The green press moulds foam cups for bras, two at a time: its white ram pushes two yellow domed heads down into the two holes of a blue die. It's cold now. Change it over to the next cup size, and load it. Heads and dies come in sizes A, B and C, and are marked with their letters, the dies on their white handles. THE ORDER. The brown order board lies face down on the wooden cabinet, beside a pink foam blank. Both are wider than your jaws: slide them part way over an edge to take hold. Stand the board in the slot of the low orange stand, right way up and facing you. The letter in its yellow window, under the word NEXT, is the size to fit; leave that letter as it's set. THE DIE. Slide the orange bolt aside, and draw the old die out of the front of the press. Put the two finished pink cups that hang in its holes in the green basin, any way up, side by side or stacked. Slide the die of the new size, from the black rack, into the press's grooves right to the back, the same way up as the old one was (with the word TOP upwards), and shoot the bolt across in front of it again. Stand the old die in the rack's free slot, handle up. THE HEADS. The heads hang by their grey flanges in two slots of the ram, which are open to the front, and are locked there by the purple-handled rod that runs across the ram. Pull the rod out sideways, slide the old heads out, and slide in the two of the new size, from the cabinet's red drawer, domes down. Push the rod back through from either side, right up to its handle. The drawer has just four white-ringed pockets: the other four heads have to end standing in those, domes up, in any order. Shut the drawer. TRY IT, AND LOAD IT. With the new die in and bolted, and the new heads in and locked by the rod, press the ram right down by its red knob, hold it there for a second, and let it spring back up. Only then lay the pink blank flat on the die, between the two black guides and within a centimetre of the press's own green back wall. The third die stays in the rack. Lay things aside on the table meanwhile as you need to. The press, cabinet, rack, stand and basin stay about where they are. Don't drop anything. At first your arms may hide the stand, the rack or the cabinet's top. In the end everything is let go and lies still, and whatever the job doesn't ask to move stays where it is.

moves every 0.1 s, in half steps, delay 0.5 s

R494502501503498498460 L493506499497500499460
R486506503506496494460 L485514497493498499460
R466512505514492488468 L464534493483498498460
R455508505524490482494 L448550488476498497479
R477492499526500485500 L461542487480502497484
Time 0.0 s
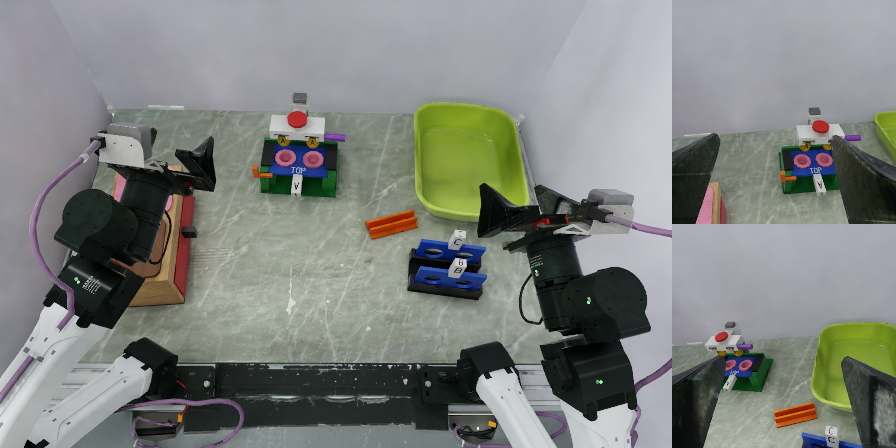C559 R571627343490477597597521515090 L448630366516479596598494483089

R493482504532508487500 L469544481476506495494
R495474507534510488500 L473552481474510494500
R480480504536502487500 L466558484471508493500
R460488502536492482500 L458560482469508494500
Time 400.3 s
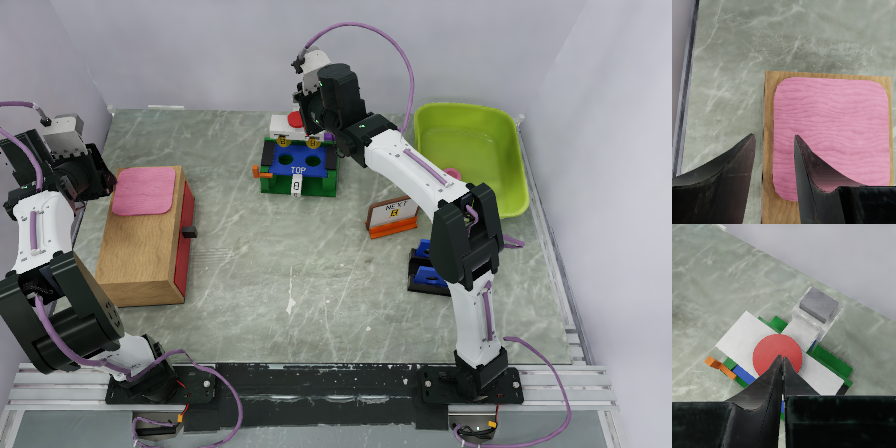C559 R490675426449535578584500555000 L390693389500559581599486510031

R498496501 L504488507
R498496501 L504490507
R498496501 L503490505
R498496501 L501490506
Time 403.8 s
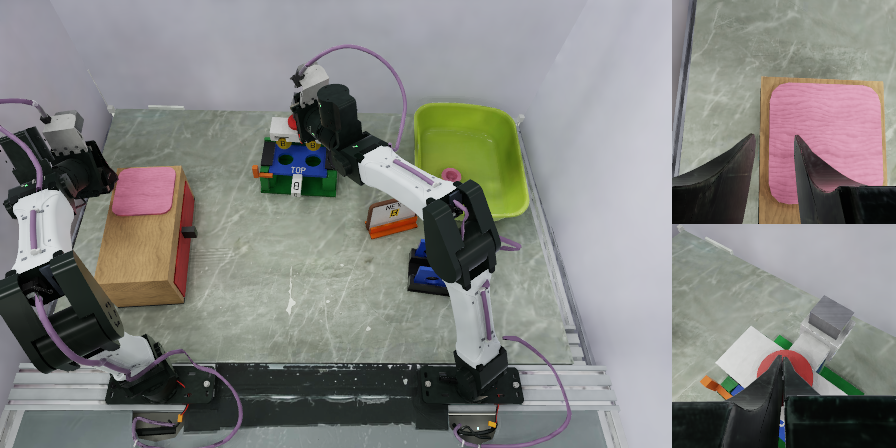C559 R486681428446522581583500556000 L391691390502558581599485509031

R520644475467502477500
R522640474467502477500
R522644474467502477500
R521642472467500477500
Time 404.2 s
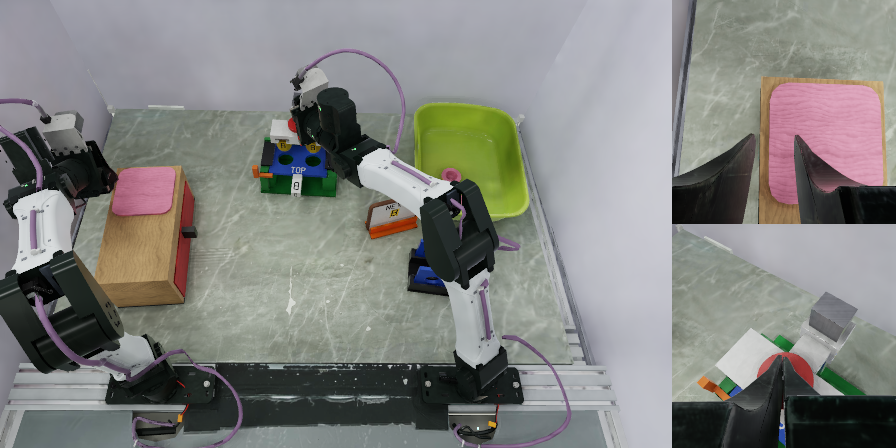C559 R486683429446521581583500556000 L391691390502558581599485509031

R522640474467502477500
R522640474467502477500
R521642472467502477500
R521640472467502477500
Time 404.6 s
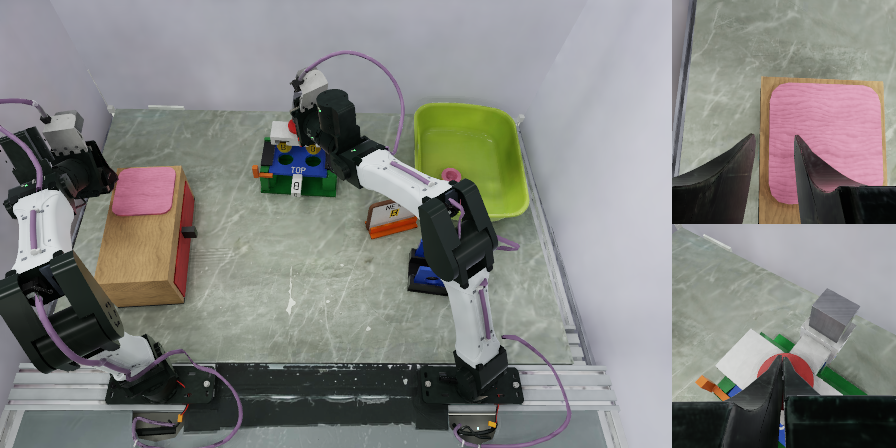C559 R486684429446521581583500556000 L391691390502558581599485509031

R521642472466502475500
R521640472466500475500
R523638471466500475500
R523636471467500477500
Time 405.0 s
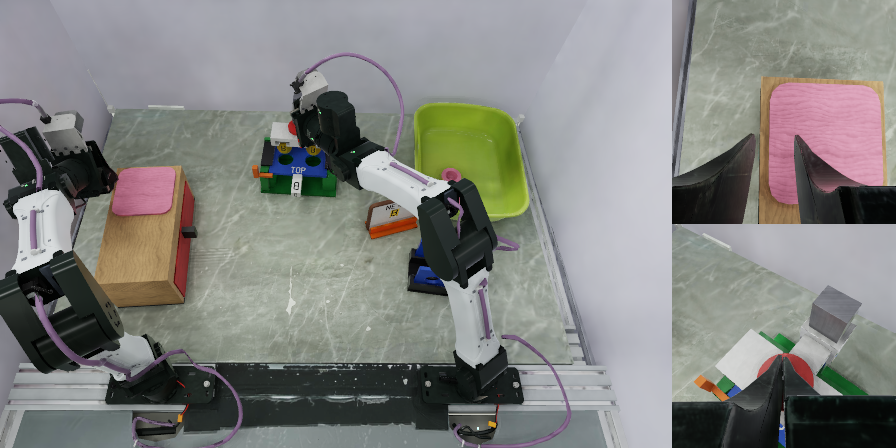C559 R486685429446521581583500556000 L391691390502558581599485509031

R523634471467502477500
R523634471467502477500
R523634471466502475500
R523634471466502475500
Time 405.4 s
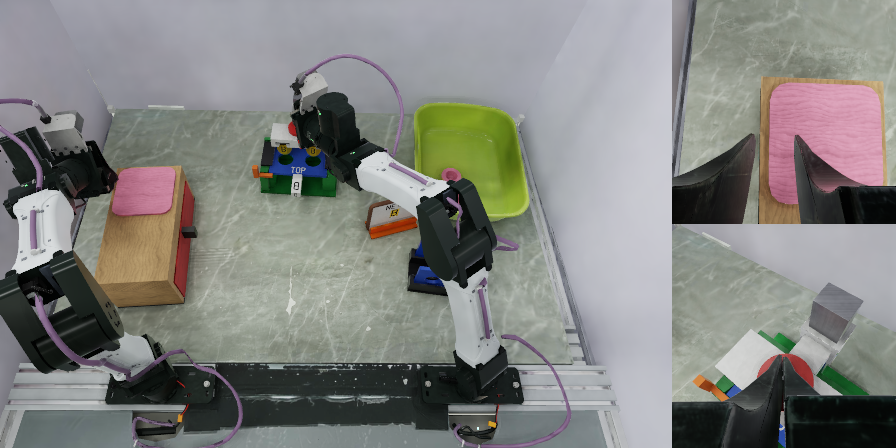C559 R486686429446521581583500556000 L391691390502558581599485509031

R523634471466502475500
R523634471466500475500
R521634472466500475500
R521630472467500477500
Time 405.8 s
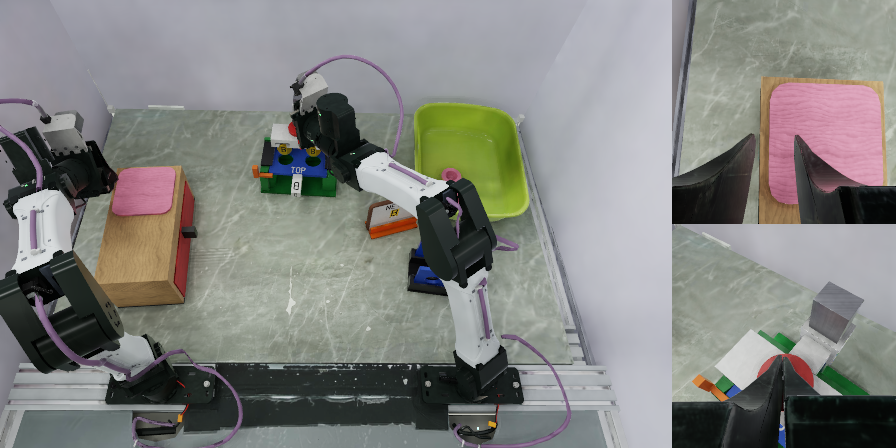C559 R486686429446521581583500556000 L391691390502558581599485509031

R523624471467502477500
R523618471468502479500
R523616471468502479500
R523614471468500479500
R523614471468500479500
R523614471468500479500
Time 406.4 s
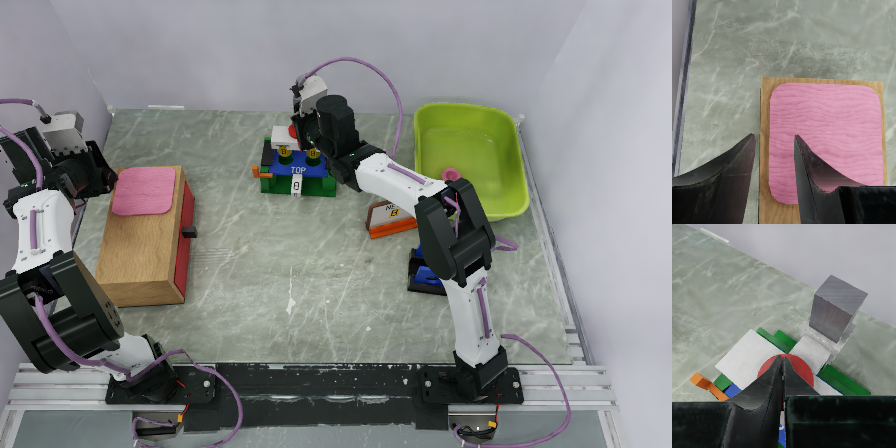C559 R486688429446522581583500556000 L391691390502558581599485509031

R523614471468502479500
R523614471468502479500
R523614471468502479500
R523614471468500479500
R523614471468500479500
R521608472470500478500
R522604474470502478500
R522600474470502480500
R522598474470500480500
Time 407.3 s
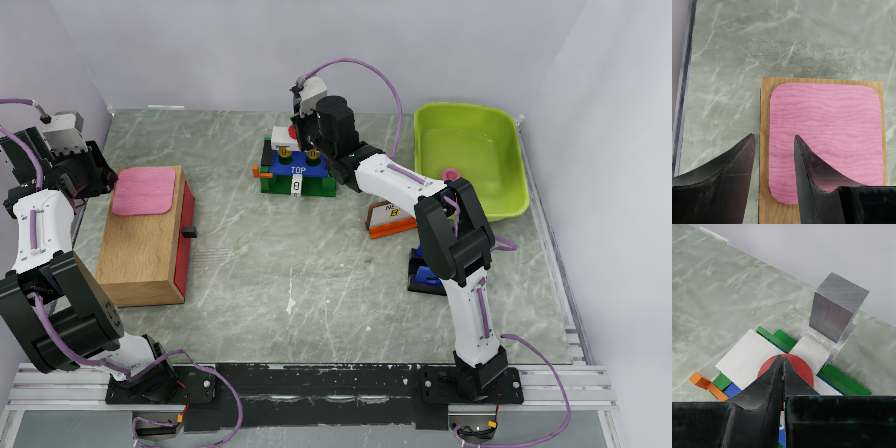C559 R486688429446522581583500556000 L391691390502558581599485509031

R519596473470500480500
R521596472470500480500
R522594474470500480500
R522594474470500480500
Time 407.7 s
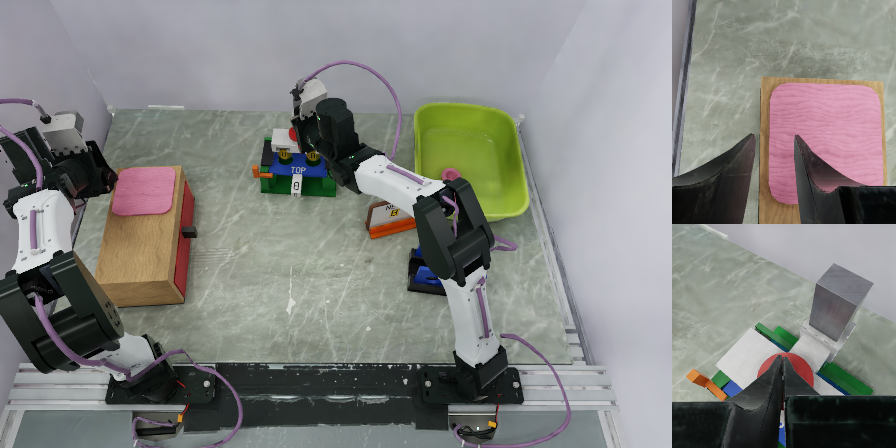C559 R486690429446523581583500556000 L391691390502558581599485509031

R520594475470502480500
R520592475473502481500
R520592475473500481500
R520590475473500481500
R521592472470500480500
R521594472470500480500
R522594474470500480500
R520590475473500481500
R520590475473502481500
R520590475473502481500
R500500500500500500500
R500500500
hold
R502508499
R503512498
R503514496495500496500
R504516495495500496500
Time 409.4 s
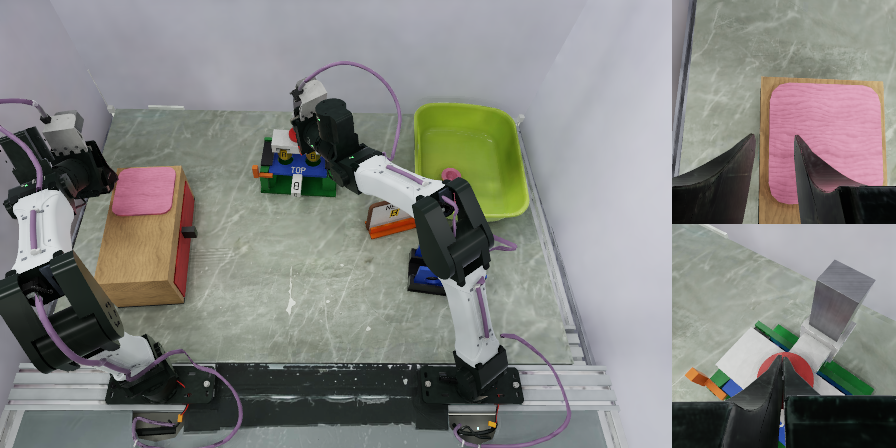C559 R486691429446523581583500556000 L391691390502558581599485509031

R504518495493500495500
R504520495493500495500
R504520495493500495500
R506526494492502493500
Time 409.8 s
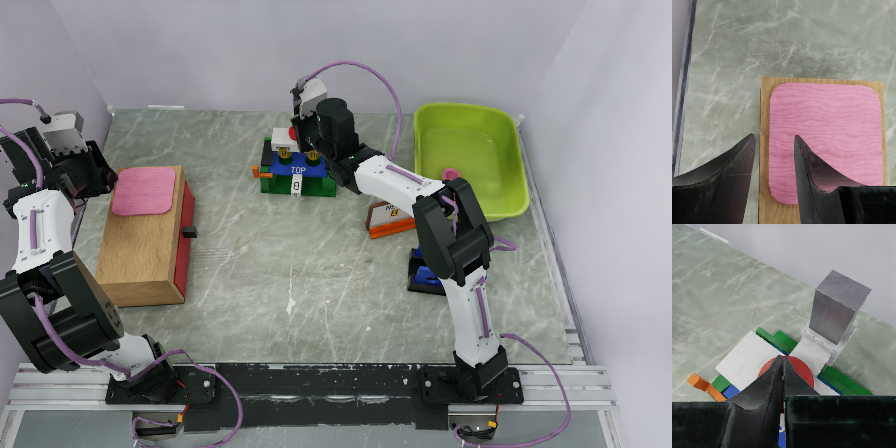C559 R486689429446521581583500556000 L391691390502558581599485509031

R509532491489502492500
R512546489485502490500
R512556484482500487500
R514562483481500486500
R514566481479500487500
R516572480478500485500
R516578480477502483500
R518582479474502482500
R520588478473502481500
R519590476473500481500
R520590475471500482500
R520592475471500482500
R520592475471502482500
R520590475473502481500
R520588475473502481500
R519588476473500481500
R519586476473500481500
R519584476473500481500
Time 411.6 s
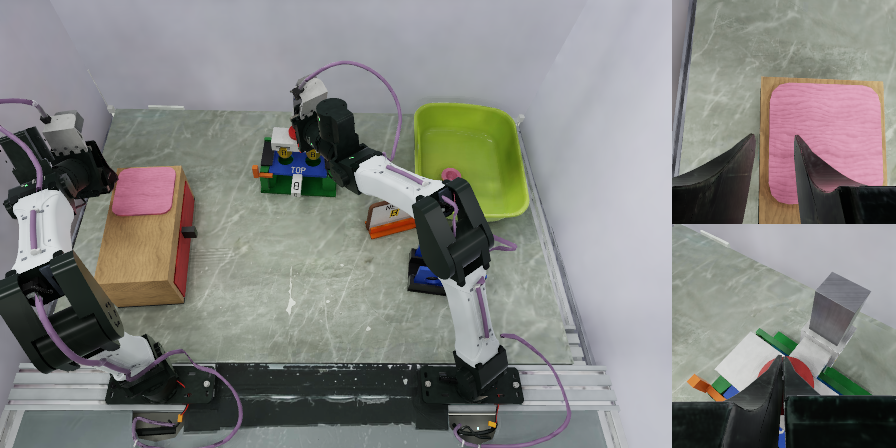C559 R486689429445520581583500556000 L391691390502558581599485509031

R519584476473502481500
R519586476473502481500
R519584476473500481500
R519584476474500482500
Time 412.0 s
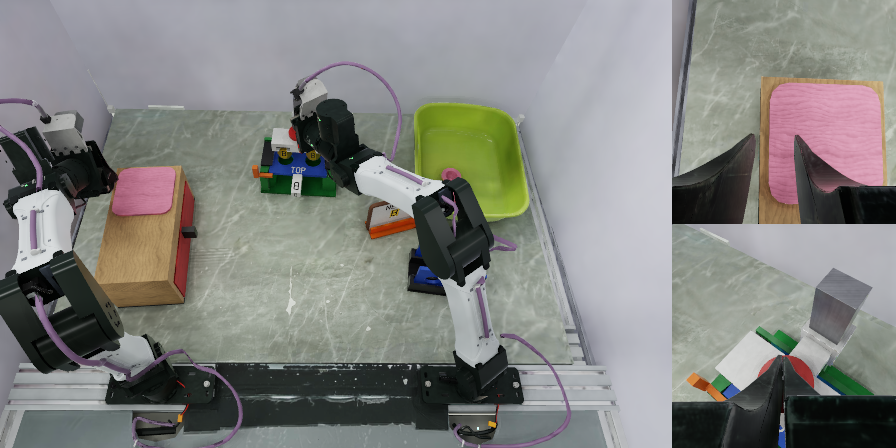C559 R486690429446521581583500556000 L391691390501558581599485509031

R519584476473500481500
R519584476473500481500
R519584476473502481500
R520584478473502481500
R520584478474502482500
R517582477474500482500
R500500500500500500500
R500500500
hold
R502506499
R503510498
R503512498
R503514496
R503512496
R504520495493500495500
R506526494492500493500
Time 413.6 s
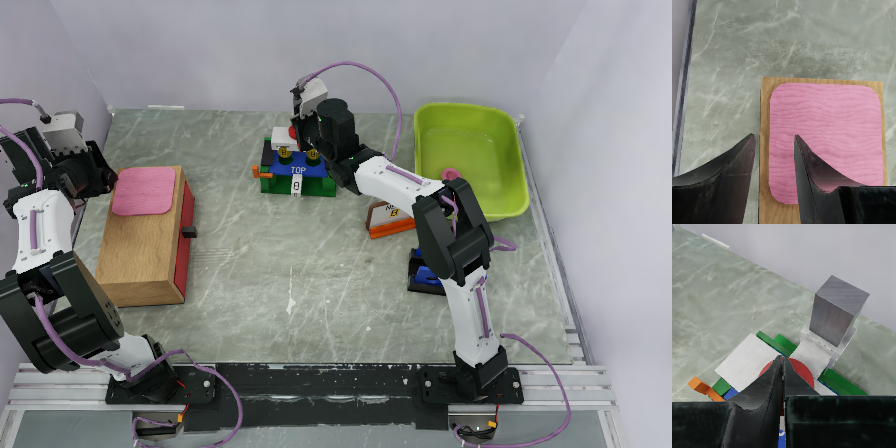C559 R486688430445519582583500556000 L391691390501558581599485509031

R509540491488500491500
R511554487484500488500
R514562483482500487500
R515570482478500485500
R517576481477502483500
R518580479476502481500
R518586479474502482500
R519592476473500481500
R519592476473500481500
R520596475470500480500
R520598475470500480500
R520596475470500480500
R519594476473500481500
R520592478473502481500
R520592478473502481500
R520590478473502481500
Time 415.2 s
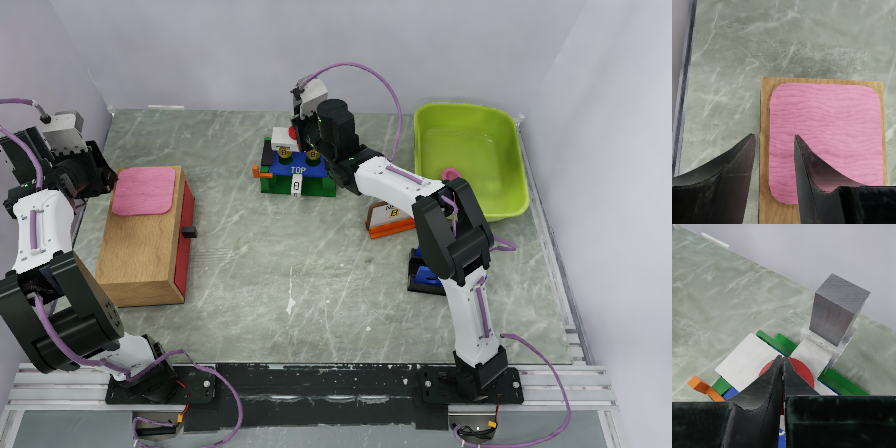C559 R486689429445519581583500556000 L391691390501558581599485509031

R519590476473500481500
R519590476473500481500
R519590476473500481500
R519590476473500481500
R519588476473500481500
R517586477474500482500
R516580480474500482500
R516574480477500483500
R515568482478500485500
R515564482481500486500
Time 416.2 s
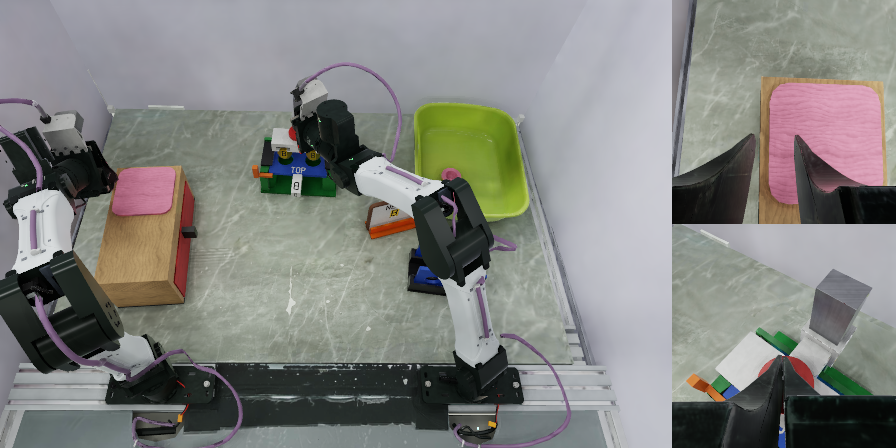C559 R486690429445520581583500556000 L391691390501558581599485509031

R515562482481500486500
R515560482481502486500
R515556485482502487500
R515556485482502487500
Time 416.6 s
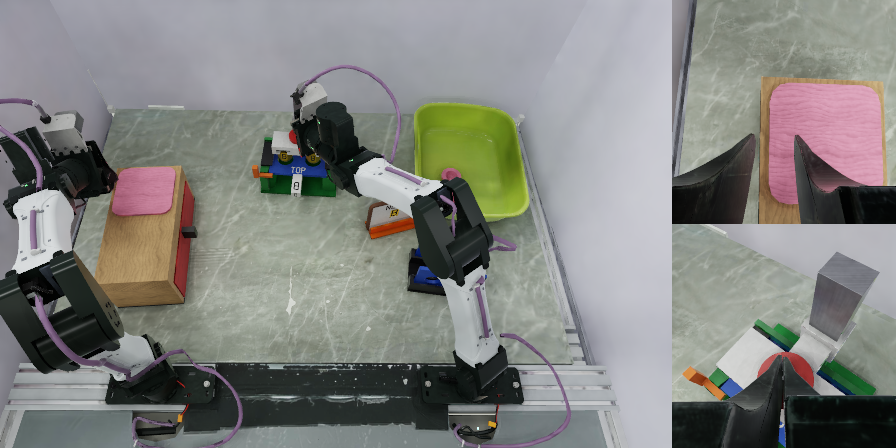C559 R486692429446523581583500556000 L391691390501558581599485509031

R512554484482500487500
R512554484482500487500
R512554484482500487500
R512554484482500487500
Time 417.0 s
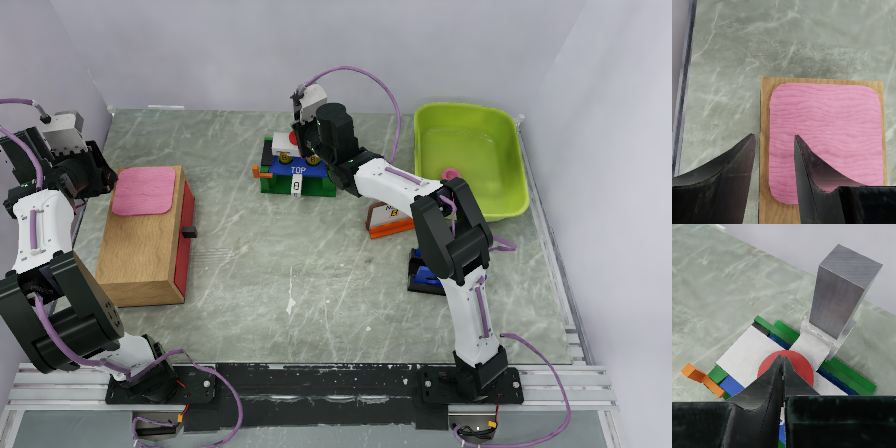C559 R486693428446524581583500556000 L391691390501558581599485509031

R513552486482500487500
R513550486484500488500
R513546486484500488500
R511544487485500490500
R511544487485500490500
R512542489485502490500
R512542489485502490500
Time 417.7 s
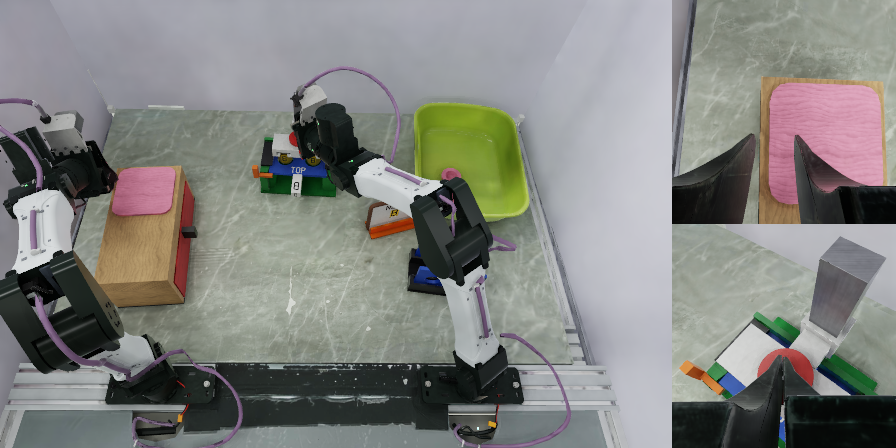C559 R487695428446526580583500556000 L391691390501558581599485509031

R512542489485502490500
R511542487485500490500
R511540487486500492500
R509540488486500492500
R511540487486500492500
R511540487488500491500
R511540487488500491500
R512540489486500492500
R512540489488500491500
R511540487488500491500
R512540489488502491500
R500500500500500500500
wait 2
R501506497
R503510496496500497500
R506514494493500495500
R507518492492500493500
R510522490489500492500
R510520490489500492500
R510522490488500491500
R510520490488500491500
R510520490488500491500
R510520490489500492500
R510522490489500492500
R510520490489500492500
R510520490489500492500
R510522490489500492500
R510522490489502492500
R510520490489500492500
R510520490489500492500
R510522490489500492500
R510522490489500492500
R510520490489502492500
R510522490489500492500
R510520490489500492500
R510520490489500492500
R510522490489500492500
R510512492489500492500
R505488497489500492500
R502454503489500492500
R498410508492500493500
R496370509
R498330505
R504302500510500506500
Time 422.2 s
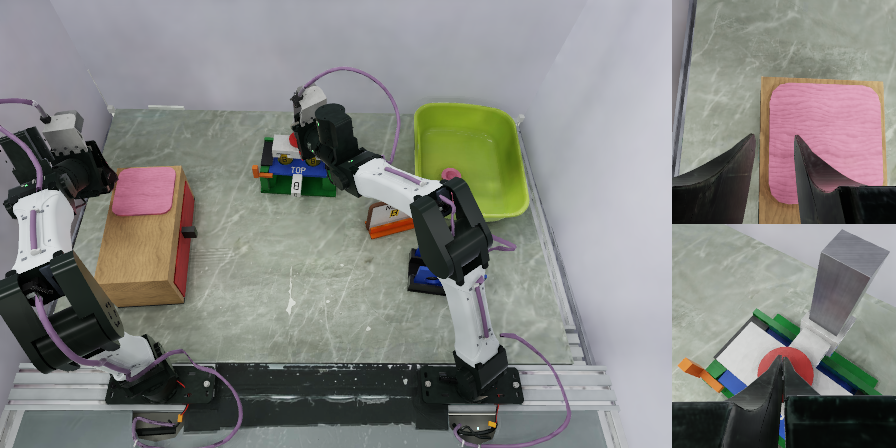C559 R487695428446527580583500556000 L391691390501558581599485509031

R508290493515500510500
R509294491521500513500
R508320493522500515500
R503356498523500517500
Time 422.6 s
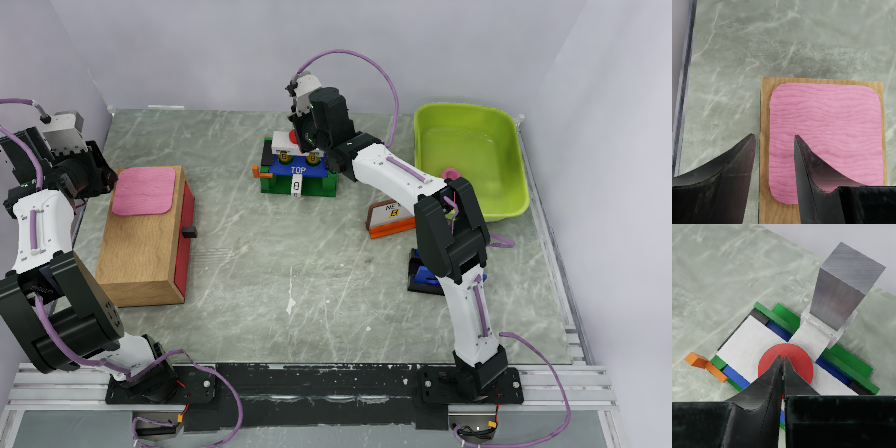C559 R487691428449539576583500556000 L391691390501558581599485509031

R500378504525500516500
R496380509527500519500
R494372515530500522500
R491368517533500523500
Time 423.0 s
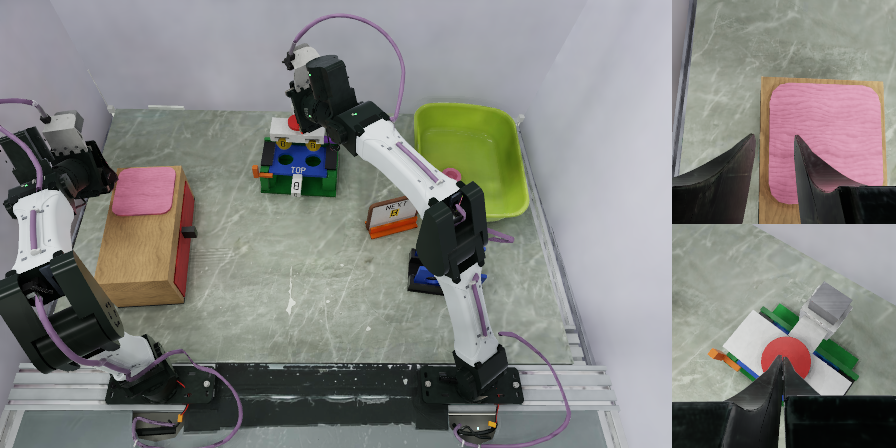C559 R488676426450545574583500556000 L391691390501558581599485509031

R490364519534500525500
R490364519534500525500
R490364519534500525500
R490364519534500525500
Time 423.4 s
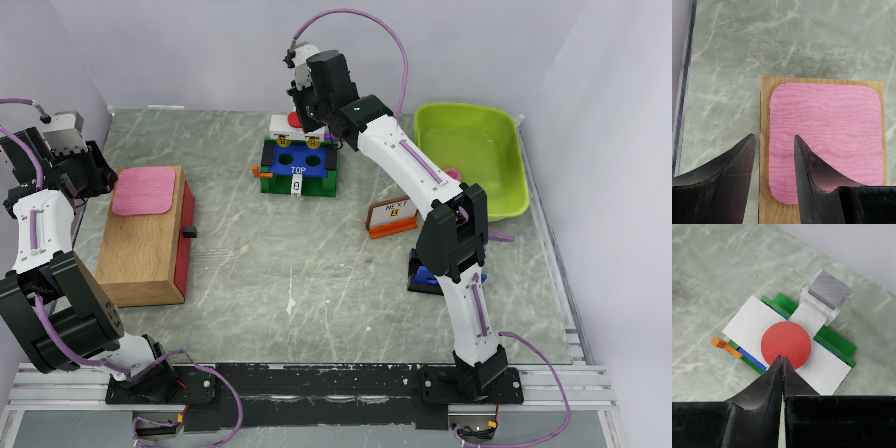C559 R489676424452550572583500556000 L391691390501558581599485509031

R490364519534500525500
R490364519536500524500
R490368519533500523500
R491380517532500521500
R492392514529500518500
R493402513526500518500
R495402512526500518500
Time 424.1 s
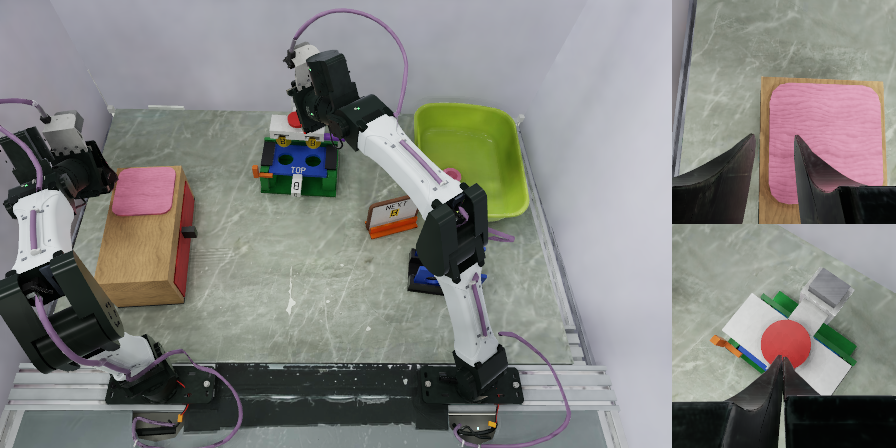C559 R489675424452549572583500556000 L391691390501558581599485509031

R495402512526500518500
R495402512526500518500
R495404512526500518500
R495402512526500518500
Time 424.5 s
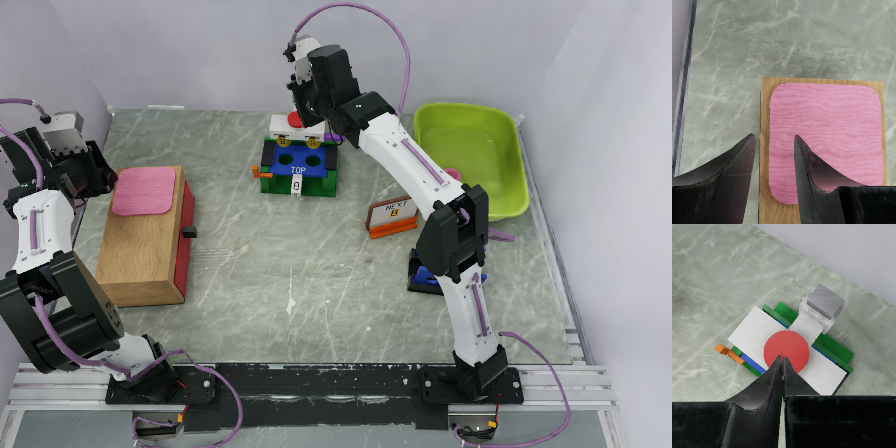C559 R489672425451546574583500556000 L391691390501558581599485509031

R495406512525500516500
R496408509525500516500
R496410509523500517500
R496414509522500515500
R498416508522500515500
R498416508521500513500
R498416508521500513500
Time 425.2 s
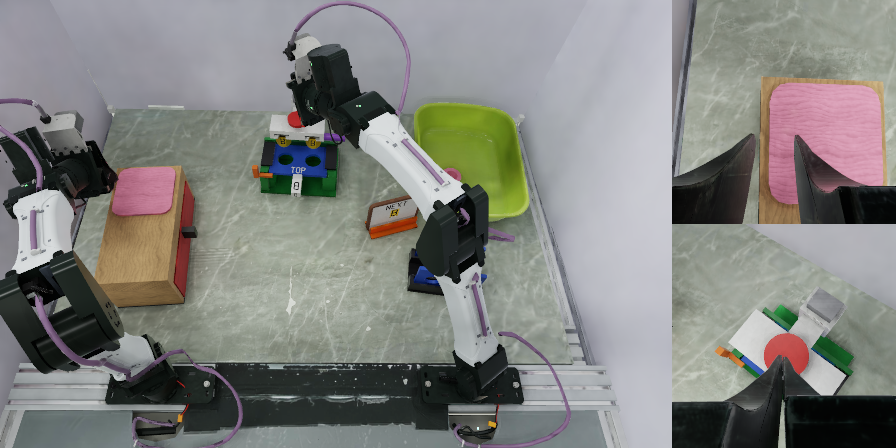C559 R488671425450545574583500556000 L391691390501558581599485509031

R498416508521500513500
R497422506521500513500
R498426505518500513500
R498430505518500513500
R500434504517500511500
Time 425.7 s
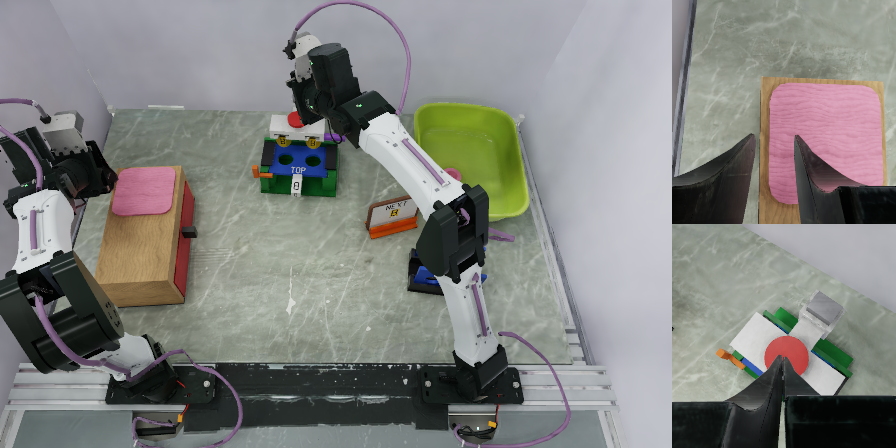C559 R488670426450544575583500556000 L391691390501558581599485509031

R500434504517500511500
R500434504517500511500
R501436502516500512500
R501436502515500510500
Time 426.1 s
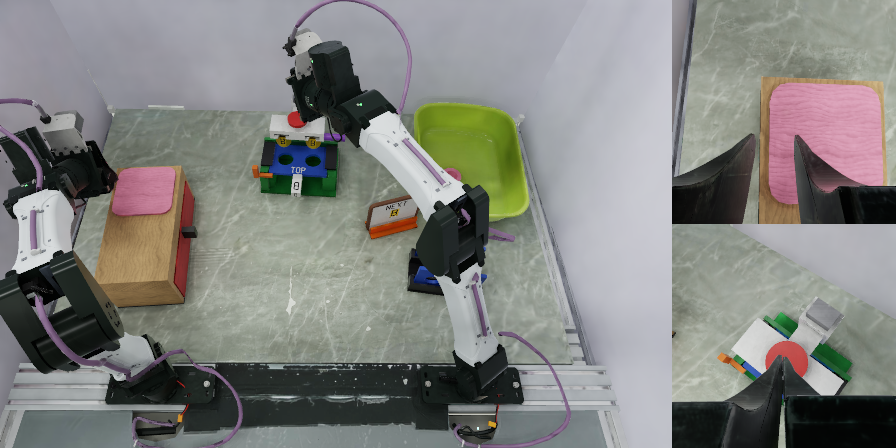C559 R488668426450542575583500556000 L391691390501558581599485509031

R501436502515500510500
R501438502515500510500
R501438502515500510500
R501438502515500510500
